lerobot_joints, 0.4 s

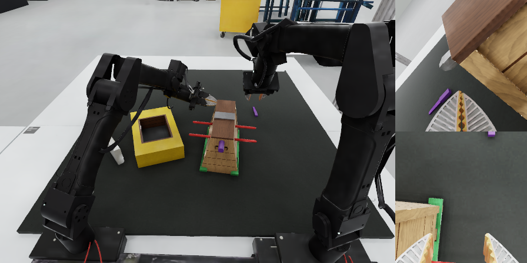R joints 20 103 91 -54 9 18, 414 -172 189, 42 -3 -91, -3 -100 2, 33. L joints -19 143 112 -19 71 95, 472 -45 128, -12 -96 -25, -68 27 -69, 0. Camera -208 -4 563, 76 3 -65, 4 -100 0
{"right_j1.pos": 20.1, "right_j2.pos": 103.4, "right_j3.pos": 91.0, "right_j4.pos": -54.1, "right_j5.pos": 9.2, "right_j6.pos": 18.0, "right_grip.pos": 37, "left_j1.pos": -19.1, "left_j2.pos": 143.2, "left_j3.pos": 112.3, "left_j4.pos": -19.1, "left_j5.pos": 71.3, "left_j6.pos": 94.7, "left_grip.pos": 0}

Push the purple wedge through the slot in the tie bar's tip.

{"right_j1.pos": 14.5, "right_j2.pos": 109.2, "right_j3.pos": 90.2, "right_j4.pos": -43.2, "right_j5.pos": 6.0, "right_j6.pos": 12.6, "right_grip.pos": 38, "left_j1.pos": -19.1, "left_j2.pos": 143.2, "left_j3.pos": 112.3, "left_j4.pos": -19.1, "left_j5.pos": 71.3, "left_j6.pos": 94.7, "left_grip.pos": 0}
